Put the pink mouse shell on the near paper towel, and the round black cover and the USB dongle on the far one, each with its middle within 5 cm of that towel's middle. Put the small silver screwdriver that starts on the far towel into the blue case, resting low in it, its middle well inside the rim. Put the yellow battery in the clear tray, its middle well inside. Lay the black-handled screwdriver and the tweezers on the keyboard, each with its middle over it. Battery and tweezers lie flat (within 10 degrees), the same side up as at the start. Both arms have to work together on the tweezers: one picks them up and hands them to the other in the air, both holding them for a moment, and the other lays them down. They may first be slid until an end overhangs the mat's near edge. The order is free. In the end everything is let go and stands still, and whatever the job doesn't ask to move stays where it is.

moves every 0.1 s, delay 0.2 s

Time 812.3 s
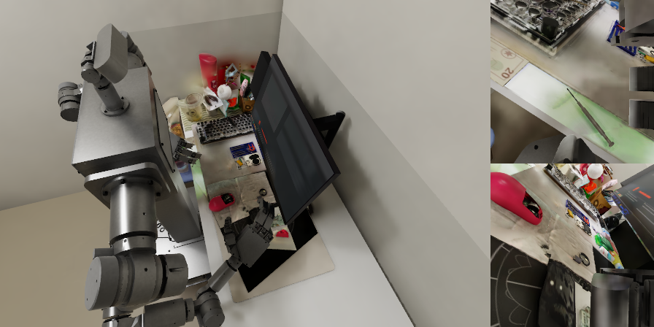C555 R502707335478545586405509471110e415692258 L434730421528592527596476482045e336658428

L504502499506501494500e506506495
L503502499505501495500e506504495
L502502499503501497500
L501503500
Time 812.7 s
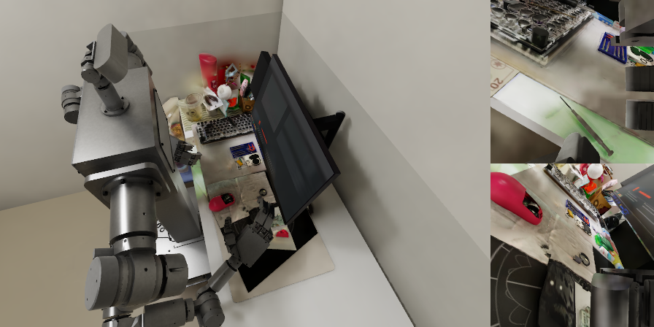C555 R502707335478545586405509471110e415692258 L436731421537587534592469478037e338661427

L501503500
L501502500501500499500
L500502500
L500503500
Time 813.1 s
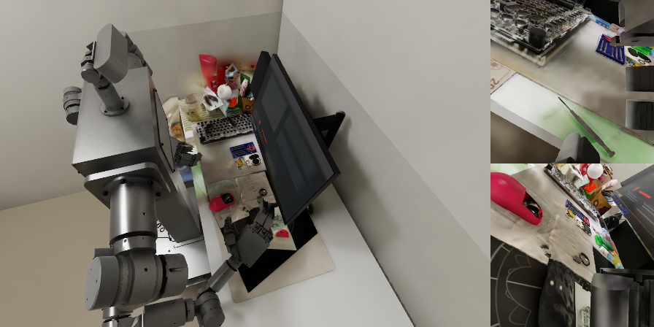C555 R502707335478545586405509471110e415692258 L436732421539585535592468477037e339662427

L501503500
L501502500501500499500
L501502500
L500502500
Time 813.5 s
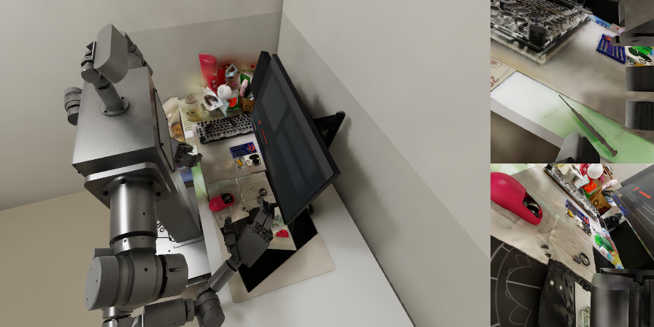C555 R502707335478545586405509471110e415692258 L436733421540584536591467476037e339663427

L500502500
L500502499
L500502499501500499500
L501502500
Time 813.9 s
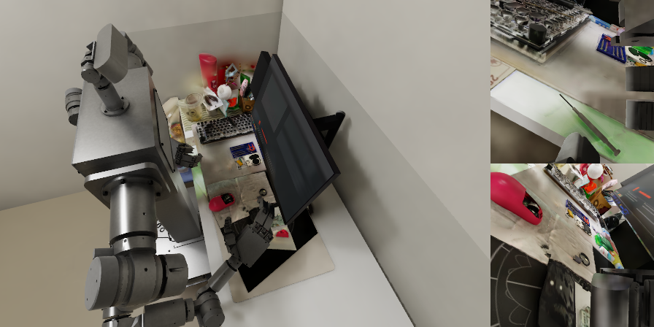C555 R502707335478545586405509471110e415692258 L436734421540584536591467476037e340664427

L501502500
hold
hold
hold
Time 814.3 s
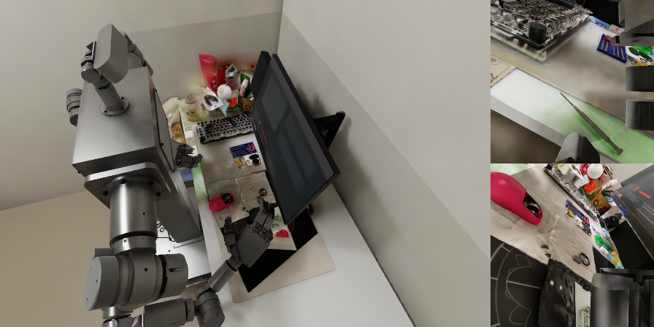C555 R502707335478545586405509471110e415692258 L436735421541583537591466476037e340664427

hold
L500502500
L500504500
L500504500
L500503500
hold
